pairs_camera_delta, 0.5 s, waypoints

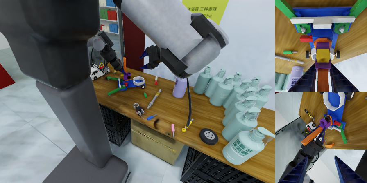R 24 -176 726, -60 15 78, 7 99 -13, 59. L -92 -138 900, 49 61 63, -19 -63 75, 28. Camera 585, 1 -77 -64

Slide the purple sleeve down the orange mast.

R: position x=+0 y=-1 z=+0 rotation rx=+0.2 ry=+0.2 rz=+0.1 grip=+1 | L: position x=+0 y=-1 z=-2 rotation rx=+0.5 ry=-0.3 rz=+0.4 grip=-28
